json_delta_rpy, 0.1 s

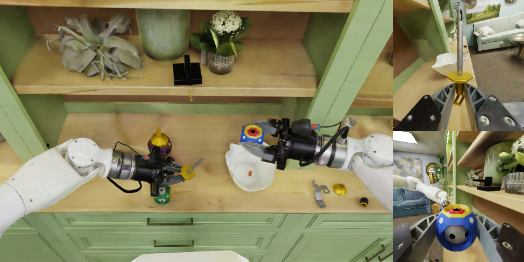R 473 -150 325, 28 96 -4, 96 -28 0, 54. L 485 9 134, 8 -91 -41, -99 -1 -17, 14. Camera 2 2 909, 65 -4 -76, -3 -100 2

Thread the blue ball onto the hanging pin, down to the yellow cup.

{"right": {"position": {"x": 0.3, "y": 1.0, "z": 1.3}, "rotation": {"roll": 0.7, "pitch": 0.2, "yaw": 0.0}, "grip": 0.56}, "left": {"position": {"x": -1.8, "y": -14.3, "z": 2.4}, "rotation": {"roll": -2.4, "pitch": 0.8, "yaw": 1.3}, "grip": 0.00}}
